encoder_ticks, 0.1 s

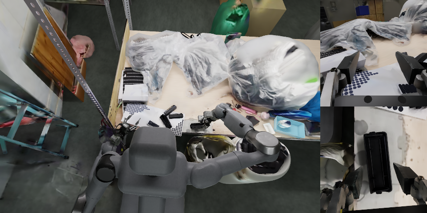R joints 53 23 -112 96 27 -3 -52, 426 -320 59, 3 27 -96, 98 17 8, 53. L joints 100 -64 -37 -121 -17 -14 22, 398 174 169, 87 -50 0, -49 -86 -12, 62. Camera -109 -20 1342, 46 2 -89, 9 -100 2
2656,2305,772,3144,2352,2015,1462,53,3186,1317,1631,674,1855,1887,2299,62

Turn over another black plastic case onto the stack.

2662,2370,796,3115,2407,1985,1418,39,3186,1317,1631,674,1855,1887,2299,63
